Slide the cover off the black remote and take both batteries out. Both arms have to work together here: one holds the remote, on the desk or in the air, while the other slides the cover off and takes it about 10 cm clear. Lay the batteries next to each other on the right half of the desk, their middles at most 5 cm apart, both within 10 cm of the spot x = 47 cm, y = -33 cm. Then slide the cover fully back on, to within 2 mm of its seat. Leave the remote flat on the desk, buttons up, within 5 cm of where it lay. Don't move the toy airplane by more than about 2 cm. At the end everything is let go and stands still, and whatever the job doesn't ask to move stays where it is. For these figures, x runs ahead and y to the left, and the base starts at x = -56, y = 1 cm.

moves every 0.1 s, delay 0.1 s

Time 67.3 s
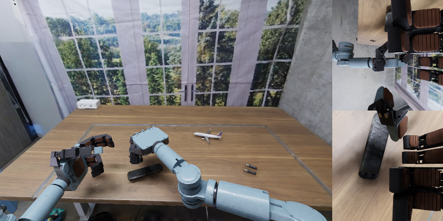C528 R473616364496600495518496402011e569591291 L445590350598481501507541591070e362610267 E500528

R502502488500495499529 L460492518
R503502486501493498523 L473494512
R504503487500493498538 L487498506
R504504487500494498529 L495500503
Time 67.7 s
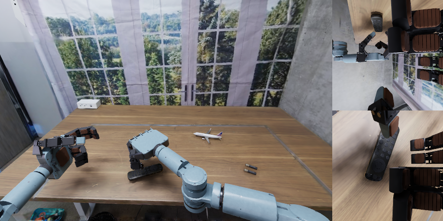C528 R473617358499600495528496404058e573594291 L430587357598483502505540591070e349597267 E500528

R503507491500496498513e505510496
R502511494500497499500e501513493
R500511496
R500509499 Le498493504
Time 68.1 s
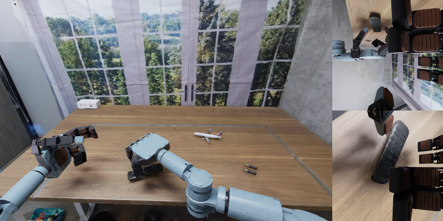C528 R474620355501600495532495405070e576597290 L430587357598483502505540591070e349596267 E500528

R500504500 Le498494504
hold
hold
hold
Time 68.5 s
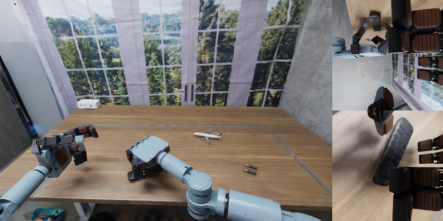C528 R475622355502600496532495405070e576598289 L431586357598482501506540591070e349595267 E500528

hold
hold
hold
hold
